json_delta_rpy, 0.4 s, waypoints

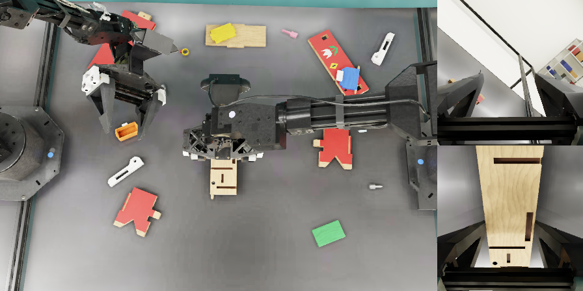R 11 19 27, 1 0 -100, 1 -100 0, 53. L 24 197 149, -98 -13 12, -1 71 70, 60. Camera -173 14 812, 25 2 -97, 3 -100 -1

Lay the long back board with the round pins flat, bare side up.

{"right": {"position": {"x": 3.1, "y": -1.3, "z": -10.3}, "rotation": {"roll": 0.0, "pitch": 0.5, "yaw": -0.1}, "grip": 0.21}, "left": {"position": {"x": 0.0, "y": 0.0, "z": 0.3}, "grip": 1.00}}
